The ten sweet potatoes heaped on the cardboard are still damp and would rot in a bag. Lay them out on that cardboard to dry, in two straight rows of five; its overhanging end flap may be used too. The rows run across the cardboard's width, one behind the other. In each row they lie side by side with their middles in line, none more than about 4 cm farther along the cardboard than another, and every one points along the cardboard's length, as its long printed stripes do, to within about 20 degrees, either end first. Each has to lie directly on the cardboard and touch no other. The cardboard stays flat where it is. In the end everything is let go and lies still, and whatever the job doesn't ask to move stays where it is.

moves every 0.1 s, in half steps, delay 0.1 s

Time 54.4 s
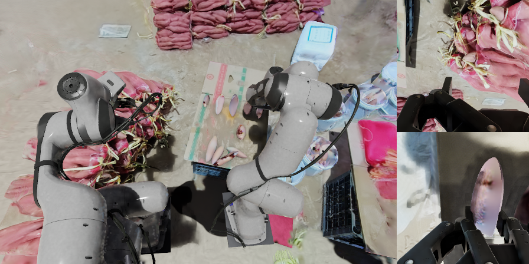C562 R589780441502600508402500519034e575635354 L420678374496589546400498494089e445633227

R503518506
R501520506
R501514506
R501508506
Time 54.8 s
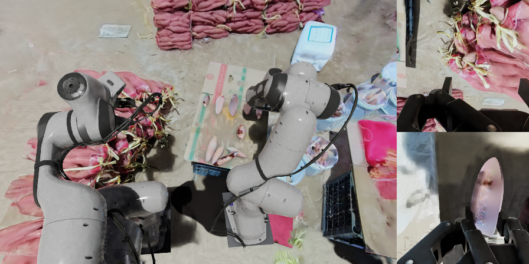C562 R590783441502600508402501519034e576637355 L420678374496589546400498494089e445633227

R501504506
R501504506
R501504506
R502504504
R500504504
R500504504
R500504502500500500515
R500504502500500500515
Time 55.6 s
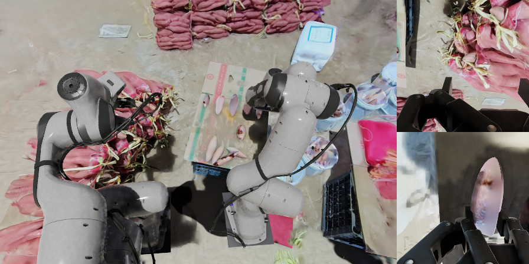C562 R590784441502600508402501519034e576638356 L420678374496589546400498494089e445633227

R500504502500500500515
R500504500500500500509
hold
R496498496
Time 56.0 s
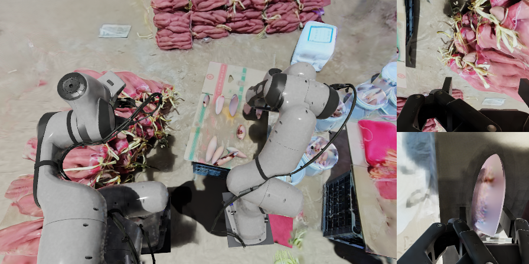C562 R590785442502600509402501519049e576638356 L420678374496589546400498494089e445633227

R496498496
R496498496
R496498496
R496498496
R496498496
R495468493
R495440491
R475396471
R455360447498502502500
R421360409494506503500
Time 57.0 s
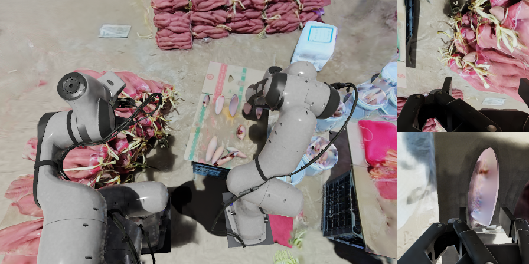C562 R589779444503599511402501519049e574635354 L420678374496589546400498494089e445633227

R395374378490508503500
R373408355490508503500
R362436346488508503500
R360456344488510503506
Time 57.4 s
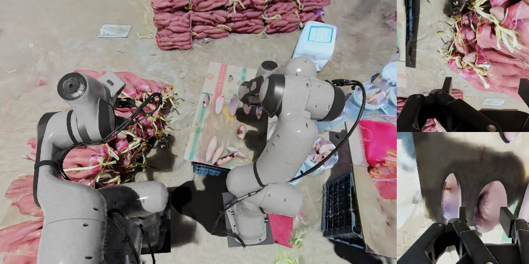C562 R573764433502600509402500521049e566622342 L420678374496589546400498494089e445633227

R364464348490510503506
R367468353492510503505
R369468357494510503500
R370468361494510501500
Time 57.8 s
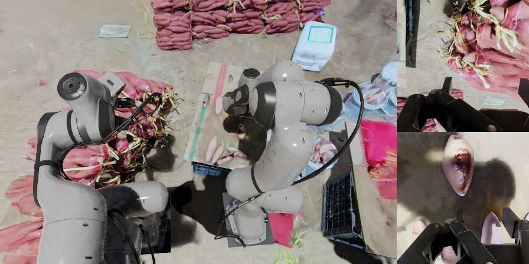C562 R550761413501600504403500524056e556614330 L420678374496589546400498494089e445633227

R372468365496510502500
R379472372498510500500
R387476377498508500500
R407486395500506500500
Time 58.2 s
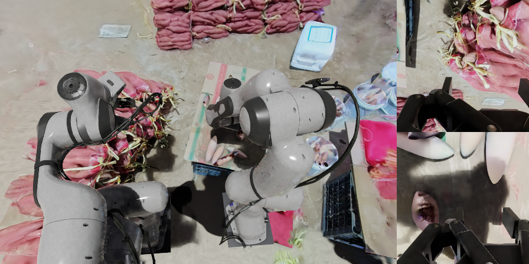C562 R528760395500600500404500527056e549610320 L420678374496589546400498494089e445633227

R425496411
R456510441
R480520464
R498516482
